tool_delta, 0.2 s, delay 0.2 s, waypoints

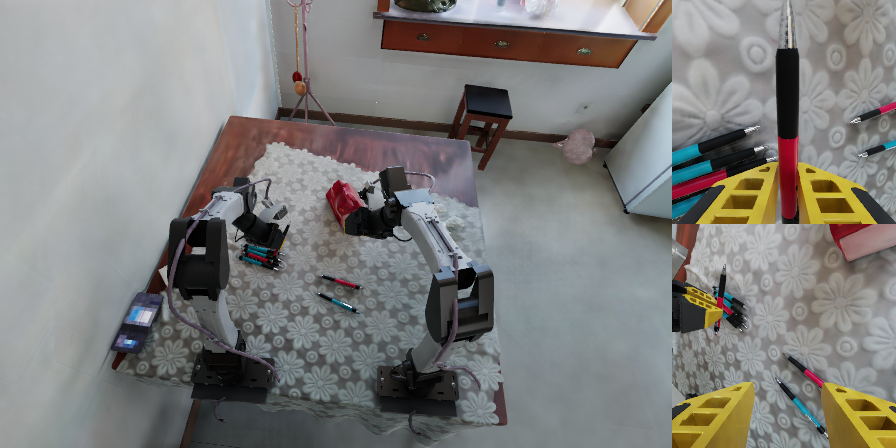R 73 783 522, -53 82 23, 85 49 19, 41. L -147 889 538, 50 87 2, 80 -45 -41, 9. Camera 968, 2 82 57, 100 -3 0

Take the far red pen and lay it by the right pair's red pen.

R502468577524488502499 L490559505478519473491
